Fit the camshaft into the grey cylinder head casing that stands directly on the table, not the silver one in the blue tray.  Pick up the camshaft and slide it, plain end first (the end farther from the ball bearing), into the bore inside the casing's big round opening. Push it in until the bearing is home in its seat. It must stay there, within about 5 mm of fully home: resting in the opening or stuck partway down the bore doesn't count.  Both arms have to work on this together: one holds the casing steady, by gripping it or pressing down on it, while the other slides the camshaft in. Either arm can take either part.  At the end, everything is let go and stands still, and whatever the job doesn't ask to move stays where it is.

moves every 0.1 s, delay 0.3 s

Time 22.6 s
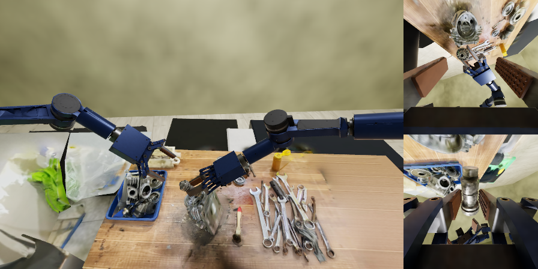C538 R485630348413546479512478403029 L473615353574567493531475592076 E500537

hold
hold
L503502501500501500466
L506503501500501501466
L507503501500500501475
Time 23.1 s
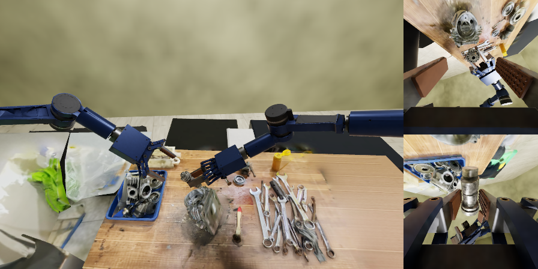C538 R486628352412543479511477403029 L473615353574567493531475592076 E500537

L506503501500500500494
L505503501
L505503500
L505503500
L504503500
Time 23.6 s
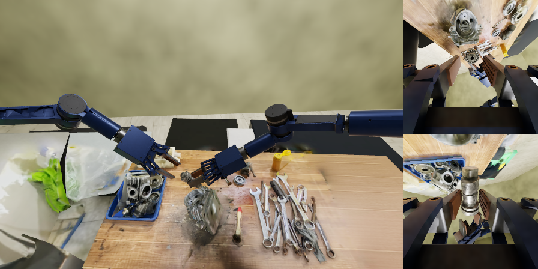C538 R486628352412543479512477403029 L476617353574567493531476592040 E500537

L503502500
L503502500
L502502500
L502502499
L502502500
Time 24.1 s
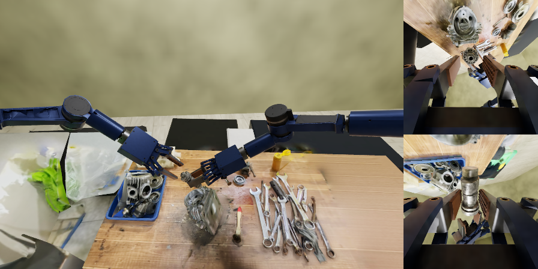C538 R486628352412543479512477403029 L478618353574567493531476592040 E500537

L502502500
L502502499
L502502500
L502502500
L502501500
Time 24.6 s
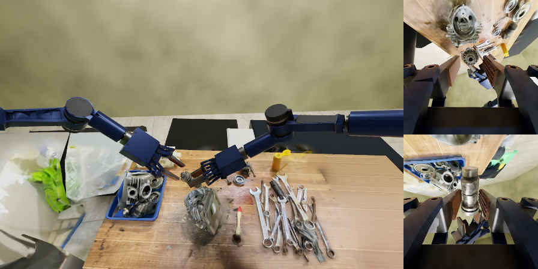C538 R486628352412543479512477403029 L479619353574567493531476592040 E500537

L501501500
L501502500
L502502500
L502502499
L502501499
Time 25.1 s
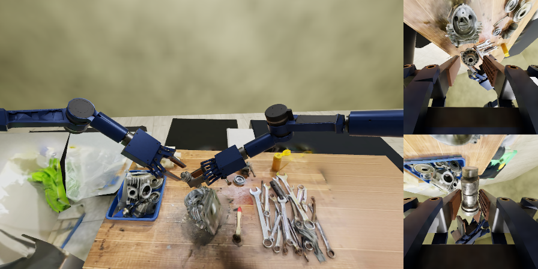C538 R486628352412543479512477403029 L480620353574567493531476592040 E500537

hold
hold
hold
hold
L499500500
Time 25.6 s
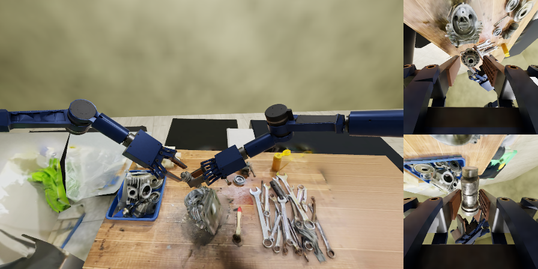C538 R486628352412543479512477403029 L481621353574567493531476592040 E500537

L498500500
L497500501
L497500501
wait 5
L500500500500501500460
L500500500500501501460
L500500500499500501473
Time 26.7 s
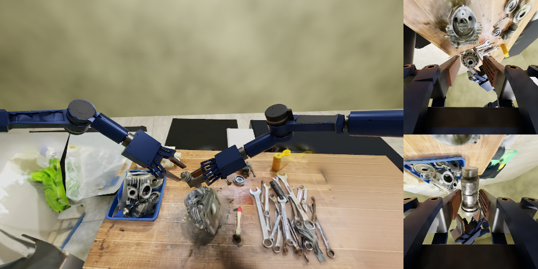C538 R486628352412543479512477403029 L480621354574567493531476592040 E500537

L500500499499500500483
L500500500500500500483
L500500500500500500483
hold
hold
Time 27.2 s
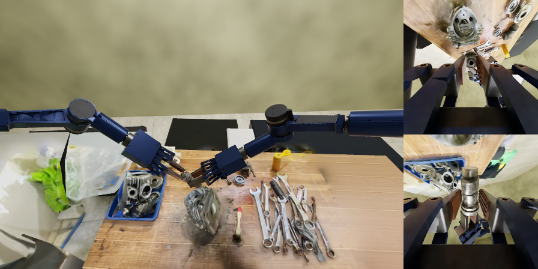C538 R486628352412543479511476404029 L480621353573568492532476592018 E500537

hold
hold
R500500500500500500526
R500500500500500500526
R500499500500500500523
R500500500500500500506
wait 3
R506497502
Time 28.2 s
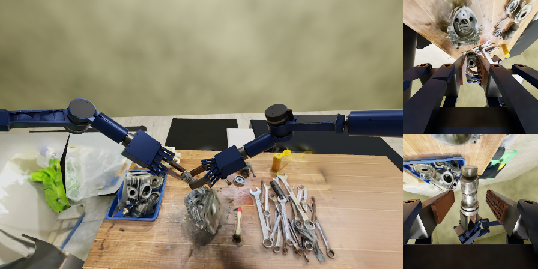C538 R486628352412543479512477403053 L480621353573568492532476592018 E500537

R511495503
R508497502
R508497502
R511496502499500499500
R513495503
R509496503
R510499502496500498500
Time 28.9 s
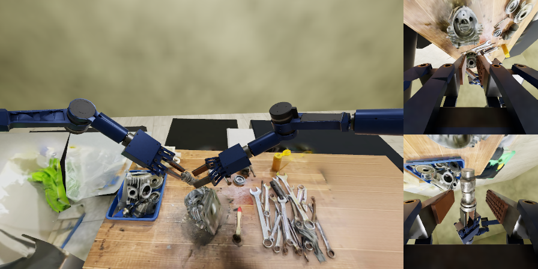C538 R490626352412543478512476404053 L480621353573568492532476592018 E500537

R513499502493500496500 L500500500500500502490
R509499503496500497500
R507502501494500495500 L500500501500502506490
R509504500489499492500 L500502502499502511490
R507506500489499492460 L502503504500502513490
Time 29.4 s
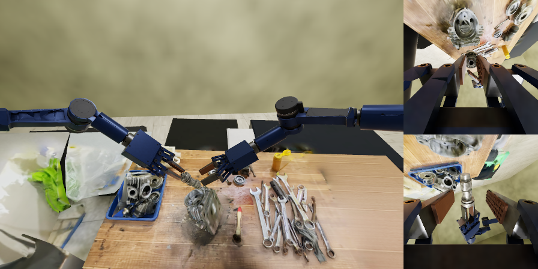C538 R495625352414544475512469406053 L479621353572569492532477592018 E500537

R505508499489500491460 L502505505500503515490
R503510498488500490460 L502507507499504516490
R500511498489500491479 L503509508499503516490
R499507498494499495500 L504505505500501509490
R498507498496499496500 L504505503501501506490
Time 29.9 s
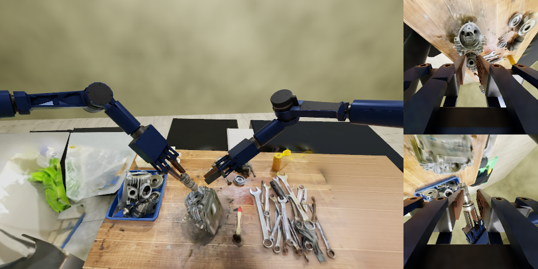C538 R500628353422551465505449414012 L479624355555583487540487591018 E500537

R499509498495500495500 L501509505500501509490
R498509497495500495500 L502508505500501509490
R499506498497500497500 L502505503500501506490
R498505498498500498500 L502504502500500504490
R498507498 L502506502500500503490
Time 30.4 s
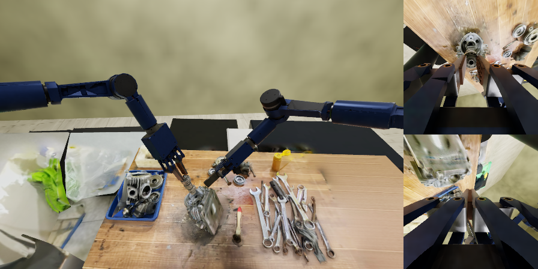C538 R500633352428555458499438421000 L480628357539591484545496589018 E500537

R498507498499500499500 L501506502500500503490
R499506498498500498500 L501505502500500503490
R499505499 L501504502501500503490
R498505499 L500504502501499503490
R499503499499500499500 L500502501
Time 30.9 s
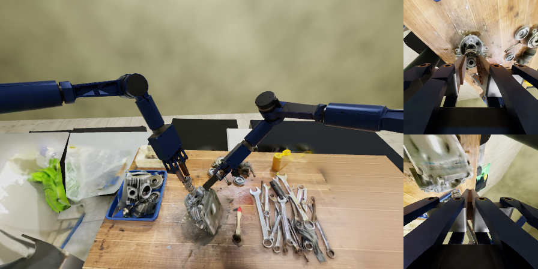C538 R499635351430556456497436423000 L482630358534593483547499589018 E500537

R499503499 L500501501
R499503499 L499502502
R499503499 L499502502
R499503500 L500502501
R499503500
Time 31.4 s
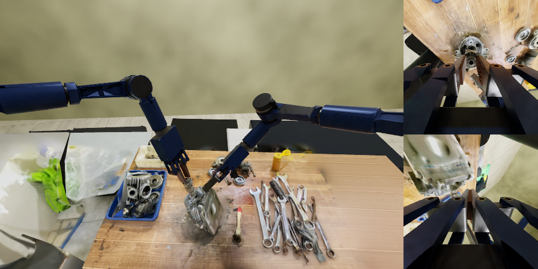C538 R498638350431557455496435424000 L482632358531594484547500588018 E500537

R499503499 L499501502
R499503499 L499501502
R499502500 L499501501
R500502500 L500501501
R499502499 L499501501
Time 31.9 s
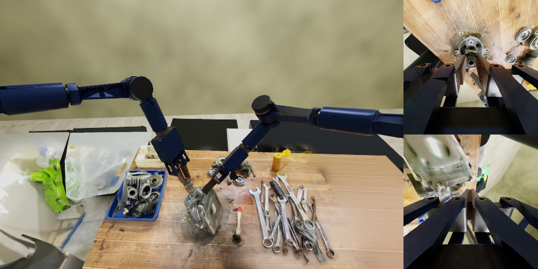C538 R498639350431556455496434425000 L482633358531594484547500588018 E500537

R499502499 L499502502
R500502500 L500501502
R499502500 L500501501
R499503499
R499503499 L499501501
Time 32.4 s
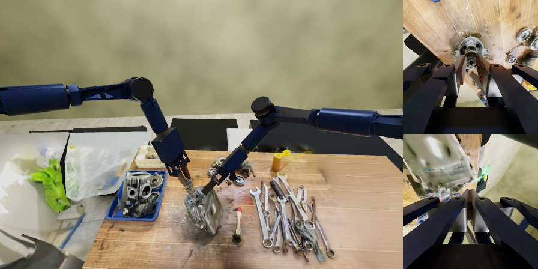C538 R498640349431556455496434425000 L482634358531594484547500588018 E500537

L499501501
L499500502
L499500502
hold
hold
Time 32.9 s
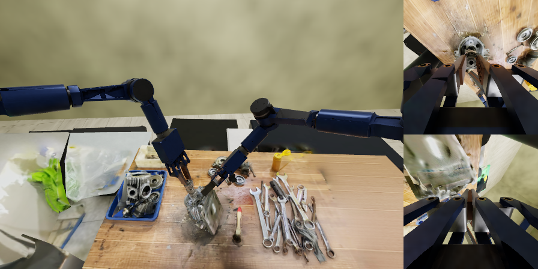C538 R497641349431556455496434425000 L483635358531594484547500588018 E500537

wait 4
R500501500
R500502500
R500502500
R500502500
R500503500
R500503500
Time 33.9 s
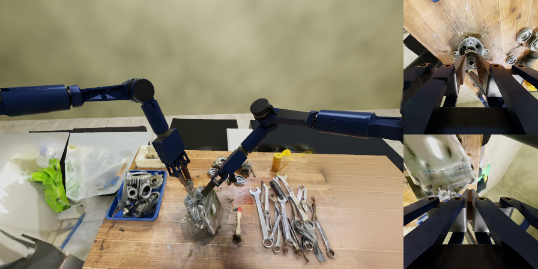C538 R497642349431556455496434425000 L483635358531594484546500589018 E500537

R500502500
R500502500
R500502499
hold
R500502500
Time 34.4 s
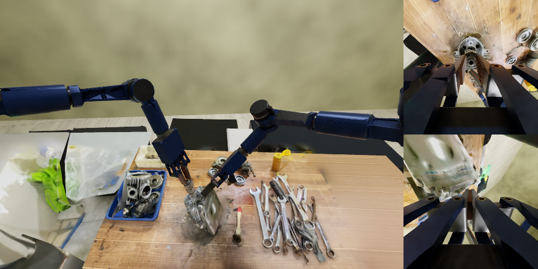C538 R497643349431557455496435424000 L483635358531594484546500589018 E500537

R500503500
R500502500
hold
R500502500
R500502500
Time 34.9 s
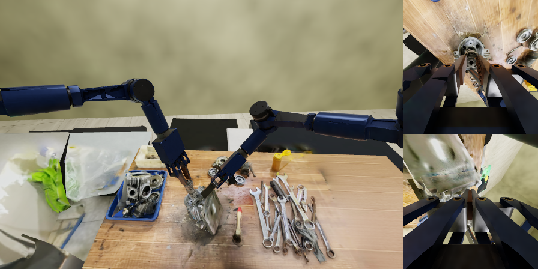C538 R497644349431557455496435424000 L483635358531594484546500589018 E500537

R500502499
hold
R500502500
R500502500
R500502500
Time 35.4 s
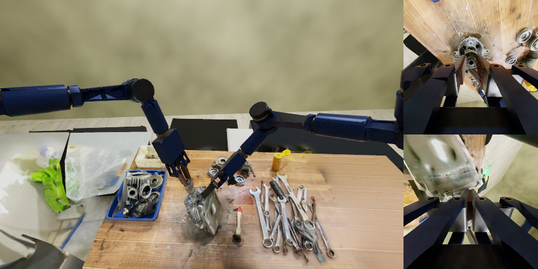C538 R497645349431557455496435425000 L483635358531594484546500589018 E500537

hold
R500502499
R500502500
R500502500
R500500500
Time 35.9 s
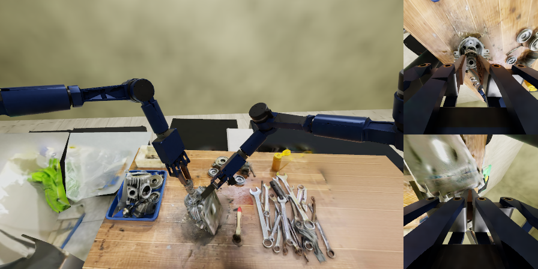C538 R497646349431557455496435424000 L483635358531594484546500589018 E500537

R500500500
R500500499
R501499500
hold
hold
R500502500
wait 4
L502506499
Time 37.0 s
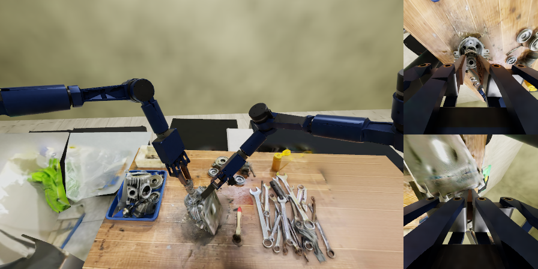C538 R497646349431556455496434425000 L483635358531594484546500589018 E500537

L503511498
L502507498
L502507499
L504512498
L504513497
L504513497
L503508499
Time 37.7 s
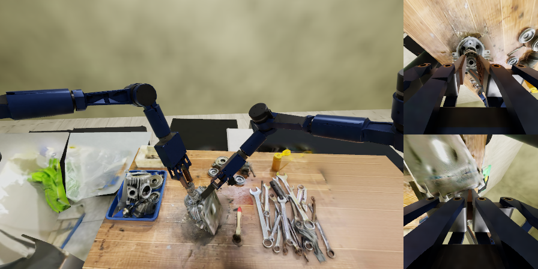C538 R497646349431556455496434425000 L484639357530594484546500589018 E500537

L502507498
L503510498
L503509498
L502508498
L502508499
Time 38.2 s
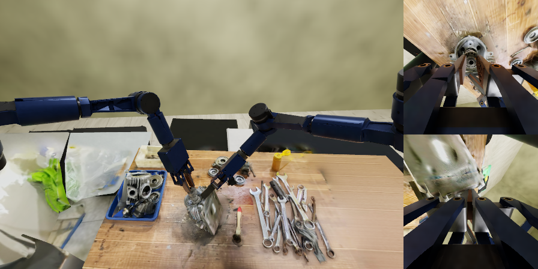C538 R497646349431556455496434425000 L486645356530594484546500589018 E500537

L503507499
L502505499
L501504499
L501505499
L502505499
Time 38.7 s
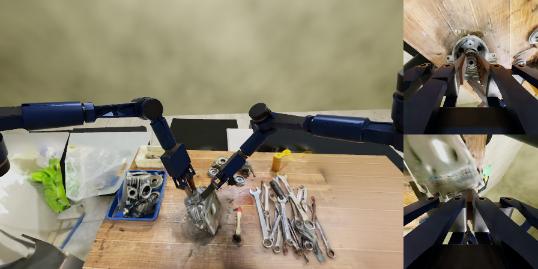C538 R497646349431556455496434425000 L487649356530594484546500589018 E500537

L502504499
L501504499
L501503499
L501503499
L501503499
